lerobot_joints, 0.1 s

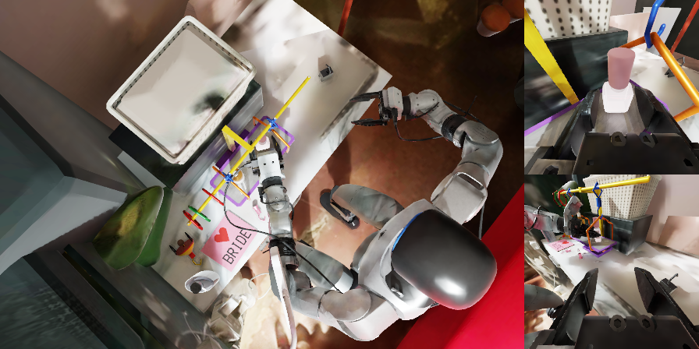R joints 2 -54 24 31 61 -39 55, 252 -242 127, 73 66 -18, 67 -74 -2, 50. L joints -44 24 -59 24 -46 -1 7, 386 -40 101, 75 -60 -29, -62 -78 2, 46. Camera 246 141 1170, 8 -11 -99, -78 -63 0
{"right_j1.pos": 1.8, "right_j2.pos": -54.1, "right_j3.pos": 23.9, "right_j4.pos": 30.8, "right_j5.pos": 61.5, "right_j6.pos": -39.1, "right_j7.pos": 55.1, "right_grip.pos": 60, "left_j1.pos": -44.4, "left_j2.pos": 24.0, "left_j3.pos": -58.6, "left_j4.pos": 24.1, "left_j5.pos": -46.3, "left_j6.pos": -1.3, "left_j7.pos": 7.0, "left_grip.pos": 56}

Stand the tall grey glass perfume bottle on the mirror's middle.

{"right_j1.pos": 1.8, "right_j2.pos": -54.1, "right_j3.pos": 23.9, "right_j4.pos": 30.8, "right_j5.pos": 61.5, "right_j6.pos": -39.1, "right_j7.pos": 55.1, "right_grip.pos": 61, "left_j1.pos": -41.5, "left_j2.pos": 28.1, "left_j3.pos": -59.4, "left_j4.pos": 16.8, "left_j5.pos": -45.8, "left_j6.pos": 0.0, "left_j7.pos": 9.5, "left_grip.pos": 56}
